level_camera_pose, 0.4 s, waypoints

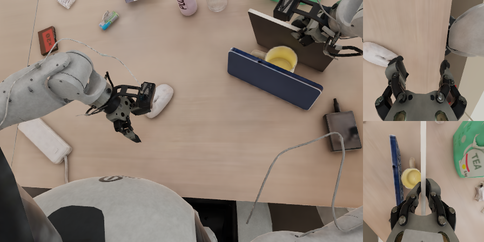R 144 681 381, -45 82 35, 53 -7 85, 11. L -297 716 157, 39 85 -36, -4 -37 -93, 85. Camera 859, -23 95 22, 97 24 0
R536670345455582535553493585011 L426679289539585464496463407085

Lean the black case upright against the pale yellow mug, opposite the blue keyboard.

R536670345454582535552493585046 L426679289539585464496463407086
